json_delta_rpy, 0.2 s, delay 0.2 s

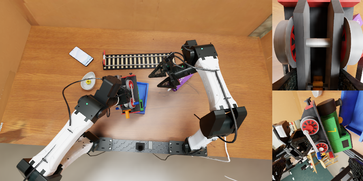R 282 -51 274, -23 84 -49, -14 -53 -84, 84. L 230 87 209, 42 -40 -81, 9 -87 48, 44. Camera 28 31 901, 31 1 -95, 5 -100 1

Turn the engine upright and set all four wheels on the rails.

{"right": {"position": {"x": 4.7, "y": 6.1, "z": 5.9}, "rotation": {"roll": -0.5, "pitch": 7.1, "yaw": -3.8}, "grip": 0.90}, "left": {"position": {"x": -6.4, "y": 14.1, "z": 4.3}, "rotation": {"roll": -5.8, "pitch": -5.9, "yaw": 1.0}, "grip": 0.30}}
